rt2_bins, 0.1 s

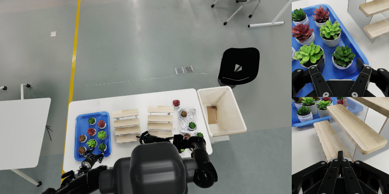R 265 75 68, 31 81 -49, 94 -35 0, 0. L 178 374 84, 67 -24 -70, -34 -94 0, 74. Camera 24 4 1356, 41 0 -91, -4 -100 -1

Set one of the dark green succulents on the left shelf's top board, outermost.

0 128 128 128 128 128 128 255 132 127 121 128 128 128 44
